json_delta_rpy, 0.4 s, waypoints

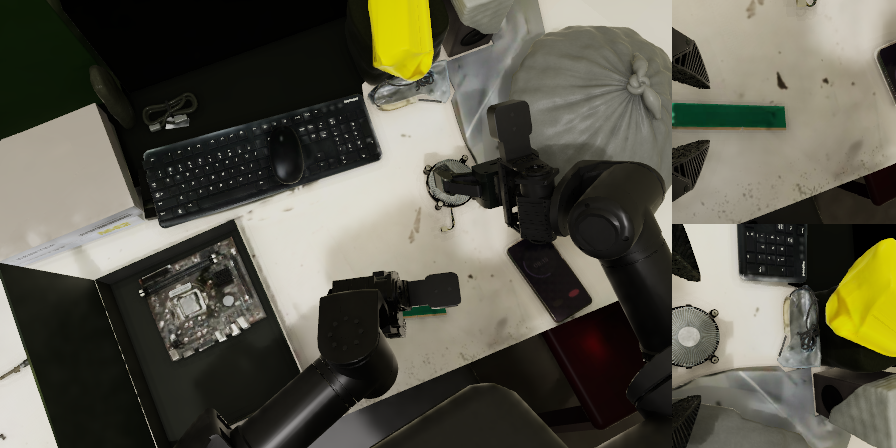R 377 -344 178, 56 -12 -82, -22 -98 0, 95. L 219 -135 61, -11 -27 -96, -92 38 0, 49. Camera 198 3 1117, 19 -10 -98, -47 -88 0

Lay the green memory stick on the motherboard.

{"right": {"position": {"x": 0.0, "y": 0.2, "z": 0.0}}, "left": {"position": {"x": -5.2, "y": -9.8, "z": -2.3}, "rotation": {"roll": -0.2, "pitch": 0.2, "yaw": -0.5}, "grip": 0.53}}
